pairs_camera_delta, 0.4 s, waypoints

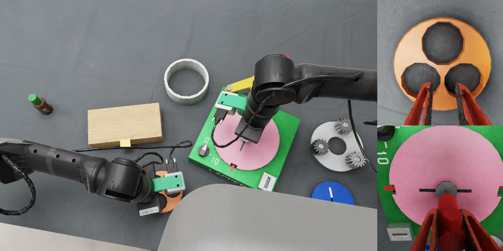R 146 8 690, 2 32 95, 44 -85 28, 22. L -84 163 738, 17 29 94, 20 92 -32, 21. Camera 787, 0 -32 -95

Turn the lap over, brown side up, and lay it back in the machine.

R: position x=+0 y=-8 z=-20 rotation rx=+0.2 ry=+0.2 rz=+0.8 grip=-12 | L: position x=+2 y=-22 z=+1 rotation rx=-5.2 ry=+2.4 rz=-3.6 grip=+1
